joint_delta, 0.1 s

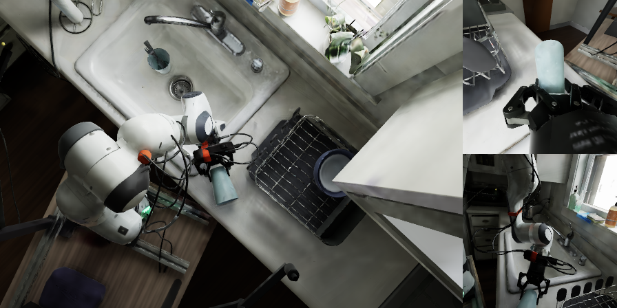R joints -6 15 -15 -147 -51 120 -21, 229 -266 221, -60 -54 -59, -68 73 2, 65. Camera 274 -294 1629, 3 2 -100, 42 -91 0

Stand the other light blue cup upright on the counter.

R497507497512500501504460
